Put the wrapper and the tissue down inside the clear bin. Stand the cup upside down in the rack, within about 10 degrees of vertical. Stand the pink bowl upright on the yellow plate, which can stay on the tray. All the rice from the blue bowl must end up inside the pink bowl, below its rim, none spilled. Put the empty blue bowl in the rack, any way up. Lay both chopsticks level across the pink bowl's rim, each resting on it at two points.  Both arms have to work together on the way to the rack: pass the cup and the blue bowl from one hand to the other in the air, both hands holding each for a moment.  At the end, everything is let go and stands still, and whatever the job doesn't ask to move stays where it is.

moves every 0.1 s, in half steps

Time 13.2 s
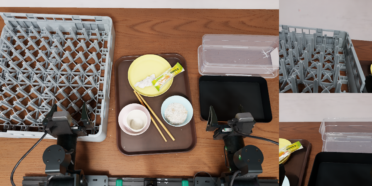C571 R571688300496514599600504504091 L445683300493509599600494507090

R474490497490492505500
R449482493483484512500
R410468487462480522500
R390446483451482531500
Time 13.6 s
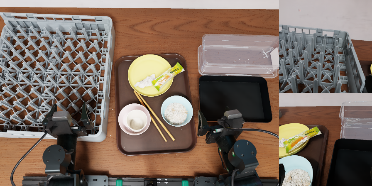C571 R558690297479533592598510518091 L445683300493509599600494507090

R374450483437492531500
R372458487430506527500
R364470488429518515500
R356474491433524509500
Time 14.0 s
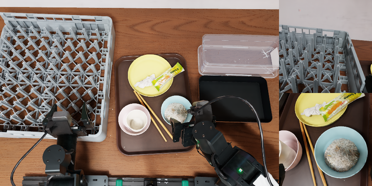C571 R537690291470567568595521521091 L445683300493509599600494507090

R346482490443526498500
R338488486453524489500
R344498484466522479500
R352502485477522476500
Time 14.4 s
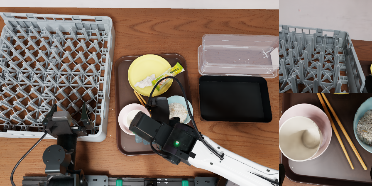C571 R509694285490592538599507510091 L445683300493509599600494507090

R399498494492520481500
R440492502501518488500
R475482511508516497500
R481480514510510503500
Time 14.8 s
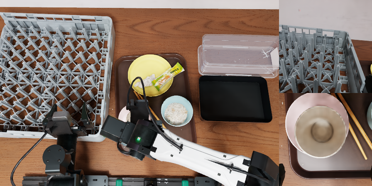C571 R501695283501594533600498503091 L445683300493509599600494507090

R485482514510506503500
R487484513508504501500
R485484512508502501500
R485486512508502501500
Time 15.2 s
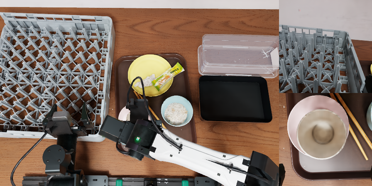C571 R500694284501594535600498501091 L445683300493509599600494507090

R489490509506502501500
R495494507
R498498504
hold
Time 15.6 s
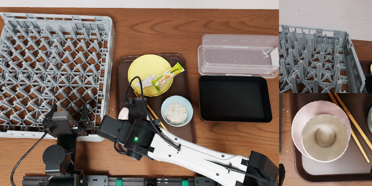C571 R499693285501593537600499500091 L445683300493509599600494507090

hold
hold
R509530511498502496500
R519560524495502492500
R519582530495502490500
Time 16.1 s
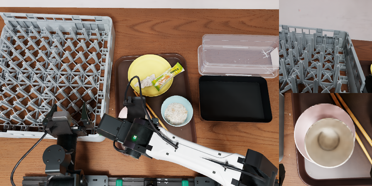C571 R498697287501593538600500499091 L445683300493509599600494507090

R527598529495500488500
R521590524495496490500
R520578520495496492500
R517558512495496494500
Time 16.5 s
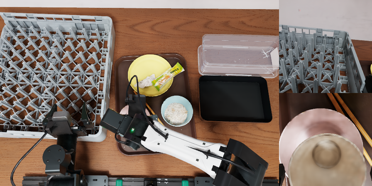C571 R498708292502593538600499498091 L445683300493509599600494507090

R517544506495496494500
R516530500495496494500
R516524496495496494500
R508514497496496498500
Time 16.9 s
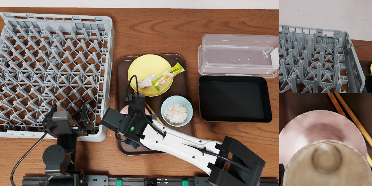C571 R498710293502593538600498499091 L445683300493509599600494507090

R498508498498494500500
R500508496498496500495
R502508498496496500495
R502508498496496500492
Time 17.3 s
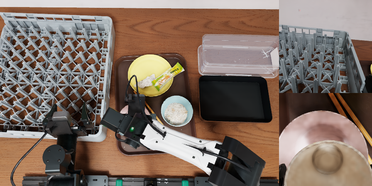C571 R498710293502592538600499499085 L445683300493509599600494507090

R502508498496496500492
R502508498496496500492
R502508498496496500492
R502508496496498500492
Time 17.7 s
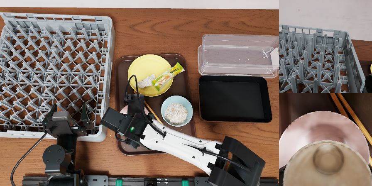C571 R497710293501592538600499501075 L445683300493509599600494507090

R504508496496498498492
R504508496496500500495
R504508496498500500495
R504508496498500500506
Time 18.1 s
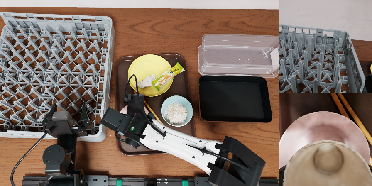C571 R497710293501592538600499501074 L445683300493509599600494507090

R506508495
R508480499500502504500
R509450505505502510500
R507406509510504519500 L505502506497504492500
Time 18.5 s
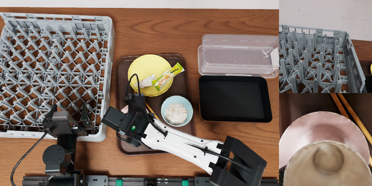C571 R498709293499593537600501500074 L445683300493509599600494507090

R503364514517504526500 L509504509496508484500
R510362523516512537500 L530494521496522462500
R515376533511518545500 L549480529498532444500
R524408540500526558500 L570478533495544428500
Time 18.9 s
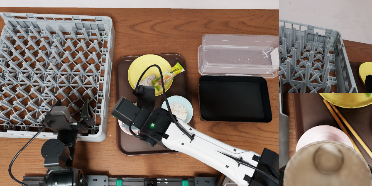C571 R501693297485590541598518495074 L449683303504511599597477499090

R526434542493530571500 L582470534492552420500
R530458535486528578500 L586462533489556415500
R525466530482522582500 L588460533483558415500
R519464526485516586500 L592464531475560416500
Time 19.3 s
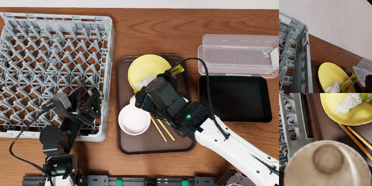C571 R506688308457579544580556478074 L460680310533510594578441479090

R515462527487510590500 L591464529472562418500
R511468529491502589500 L591464527466562423500
R509476529491494589500 L593468525460564428500
R506464536498484583500 L593468521457566432500
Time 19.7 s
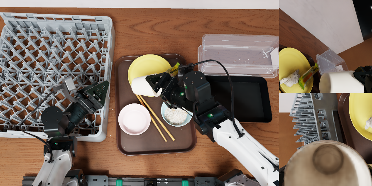C571 R511683319428546552542588479074 L472678316561507579543414474090

R502456542504474578500 L591470521453566436500
R495466529509466565500 L582476518446562443500
R491482511507458554500 L574480515445560449500
R492490497503462534500 L556478500456548462500
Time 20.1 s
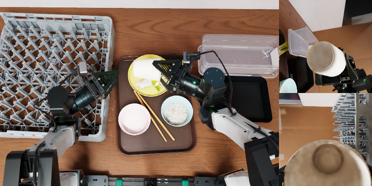C571 R512676328412510546510600498074 L483676321582503558511401490090

R497486494500470522500 L545482489465540473500
R497478492501480514500 L529484485478526484500
R496476496501488508500 L519484492491516491500
R494482501498494504500 L512486497498510496500
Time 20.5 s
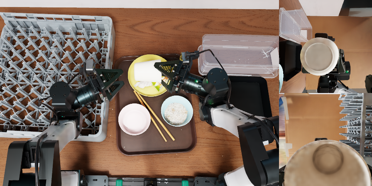C571 R512676327407504536503600499074 L487675319588502548502400501090

R494480505 L508488499500508498500
R497480508 L508488501502506500500
R497480508 L506488503
R497480508 L504492502
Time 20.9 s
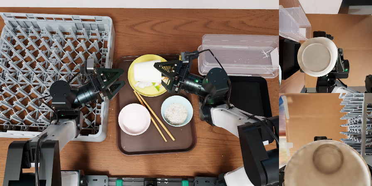C571 R512676327407503536503600498074 L487674319589502546502400501090

R497482508 L502496502
R497488506
R498492502
R498496500
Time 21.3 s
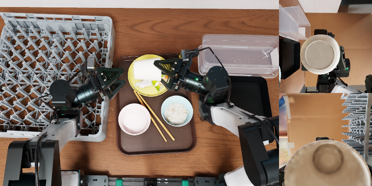C571 R511674328407502536502600499074 L488673319589502545502400500090

hold
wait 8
R502496500 L525510511500500496500
R502494500 L551520523499500494500
R500494500 L562516534497498494500
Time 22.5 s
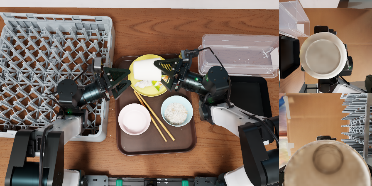C571 R511674328407503536502600498074 L492675320591500541501400499090

R500494498 L556502540495492494500
R500496500 L534488539502488496500
L517488532502486498500
L500496524500488498500
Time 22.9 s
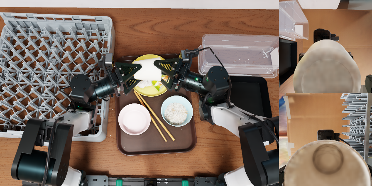C571 R511674328407503536502600498074 L501675324591500542499400500090

L497498514500490498500
L495500511500494498460
L497500506500494500460
L497498506500496500460
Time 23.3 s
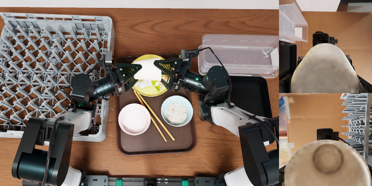C571 R511674328407503536502600498074 L501675325590499544499400500062

L496502504500496500460
L496500504500496500460
L496502504498496500460
L496502504
L496500504
L496500504
L496500502
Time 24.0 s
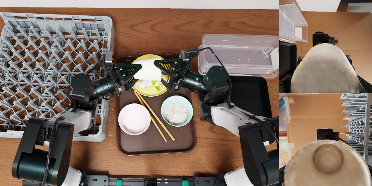C571 R511674328407503536502600498074 L501675325590499544499400500062

R500500498502500500516 L496500502
R500500498502500500516 L496500502
R500502500500500500510
R500506500 L500496496
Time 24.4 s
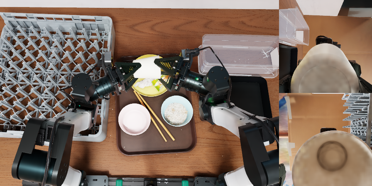C571 R511673328407502536502600500089 L500676327588500547499400502062

R500506500 L503496492
R500506500 L503496490504506500490
R500506500 L503496490504506500490
R500506500 L503500492
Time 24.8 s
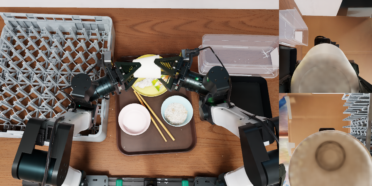C571 R511673328407502536502600500089 L500675327588499547499400501062

R534500495498502498500 L481498490502502500490
R569494487496504498500 L457494488502498502490
R559500486477516494495 L434488483511486513490
R528514481459526490495 L421478478521478526490
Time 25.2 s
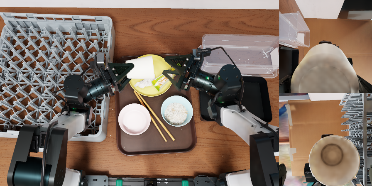C571 R519671328409507541503600491087 L493675326586503551502400502062

R499520494452538481492 L422464480539472546490
R496520517451550471492 L422452488553470565490
R502526536457556456492 L421458494557472581490
R507520550466560445492 L416460507560474592490
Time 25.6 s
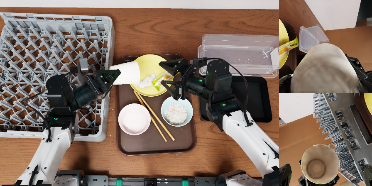C571 R517677325422539548516588454075 L481673320575523562531405497062

R513544549469556433492 L411460515557484601490
R517568547468554423492 L409470515549492606490
R523582546473548414492 L407488516537506607490
R526588540476544408492 L407504516527516608490
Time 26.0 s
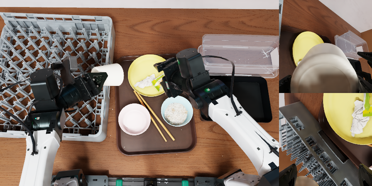C571 R516686327455576547537564432063 L468674319556548567571430491062

R532578535488536403492 L407510514519528607490
R534570535496530402495 L408516509513538603490
R546566534502526401500 L408518505506550598490
R556560534506522403500 L408518505501558592490
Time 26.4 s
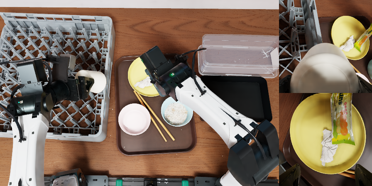C571 R517696329495591542554537424057 L456678318541570558591463480062

R551542527510516421500 L418522502496568583490
R540524520512510438500 L425526498492572575490
R529510513512508461500 L441518498494564557490
R519506512510506477500 L453512497496550543490
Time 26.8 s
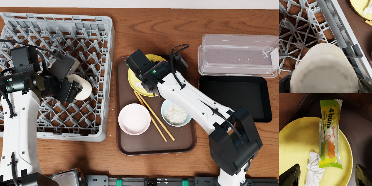C571 R523700331526586544561521423057 L445683315529588538586494450062

R515510507506506483500 L468502501501532526490
R511514505503506488500 L480498504504518516490
R508516503501504490500 L487496507503510508490
R508518501501504490500 L491496507502504504490
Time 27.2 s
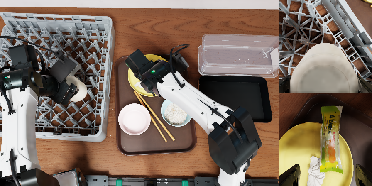C571 R523700332529584545560520423057 L443684315525590536581501441062

R506518499499504492500 L493494507
R506512497499502494500 L493494507
R504506498 L495496507
L496498504
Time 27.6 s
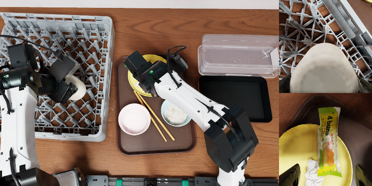C571 R524702333532583545560519422057 L442683316525590536580502440062

hold
hold
hold
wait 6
R529502507498502498500 L492518505494500503490
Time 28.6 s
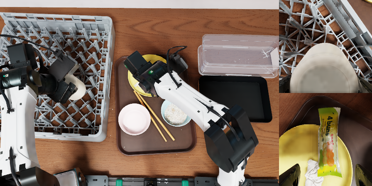C571 R524702332533583545560519422057 L441683316525590536580502441062

R556500516498506498500 L485536510488500505490
R569516527496504496500 L490568499486500505490
R571526541498502498500 L495588486490500503490
R552540541 L502596478492500501490
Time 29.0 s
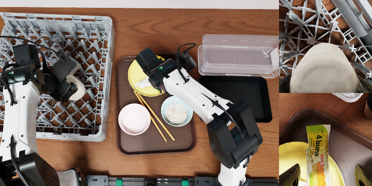C571 R534706337536583543557517420057 L440692318523592533581502441062

R536554537496496498500 L507598473490500499490
R528566533494494499500 L506586481492500499490
R528578533492494499500 L506584481492502499490
R529574531492496499500 L507566485494502499490
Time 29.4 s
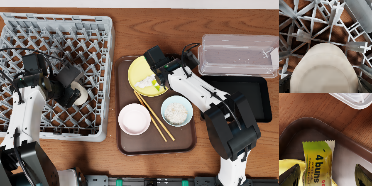C571 R538714342536582544558517420057 L439703317522592533581501441062

R527566531494496501500 L505548485
R519550524496496500495 L505530487
R514538517496496500495 L507522485498502500490
R507522509496496500492 L503514492500500500514
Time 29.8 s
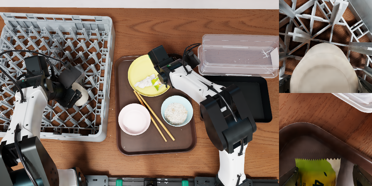C571 R541722346536582544558516421051 L439707318522592533581501441062

R505514506496496502492 L502506498502500500513
R505510506496498502492 L502502498502500500511
R505510506498498502492 L502504496
R497502510500498504492 L502480500504500502500
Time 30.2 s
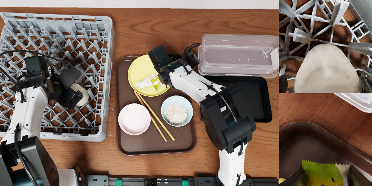C571 R541722346536582544559516421040 L439707318522592533581502441074

R490496517503496506492 L500458504508500503500
R489496515503498506492 L500426504510500503500
R489496515503498506492 L501398506513502505500
R491496515503498506492 L502410504510502503500
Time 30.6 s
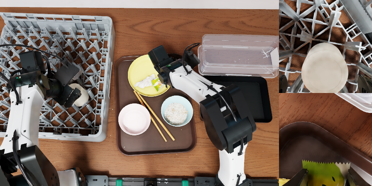C571 R541722347536582544559516421034 L439697318522592533581502441074

R494496517503498506492 L504436500508502503500
R493496515503498506492 L527472473504510502466
R491496513502498504495 L551492453504518502466
R491458515507500505506 L588490421510534503485
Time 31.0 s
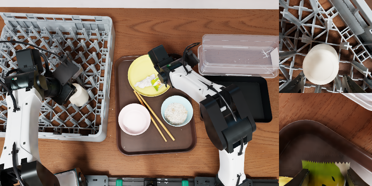C571 R540721348534583545560518422033 L443691314522591536578505438041

R489420515511500507500 L618492393512546503500
R484372502511500507500 L632496380516554500500
R475328491513500507500 L634502378518556498500
R475296491517502510500 L634520376516556494500
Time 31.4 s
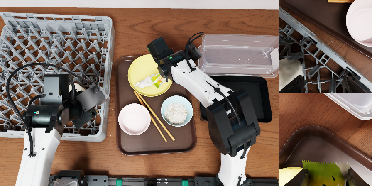C571 R540711346535584542560514422033 L461688299530588538559514421041

R474294487519502510500 L630532376513556493500
R523334490515514509500 L619550385507548491500
R566372497511524509500 L608564394499540494500
R618420510507534509500 L573548430499520494500
